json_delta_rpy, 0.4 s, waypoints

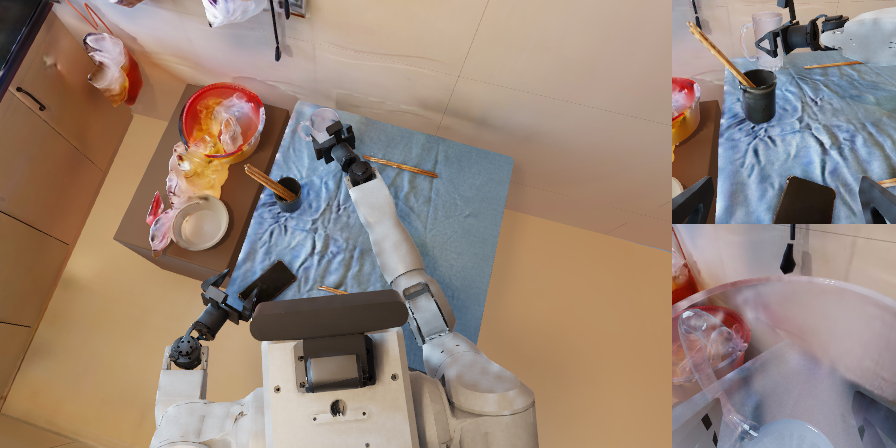R 785 -27 108, 88 42 -24, 43 -90 0, 81. L 332 219 196, 78 -56 -28, -59 -81 0, 88. Camera 78 -6 1330, 32 -2 -95, -10 -99 -1

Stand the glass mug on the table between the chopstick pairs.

{"right": {"position": {"x": -145.7, "y": -47.1, "z": 2.8}, "rotation": {"roll": 0.0, "pitch": 0.2, "yaw": -0.1}, "grip": 0.44}, "left": {"position": {"x": 2.1, "y": 0.1, "z": 1.6}, "rotation": {"roll": 0.4, "pitch": 0.3, "yaw": 0.1}, "grip": 1.00}}
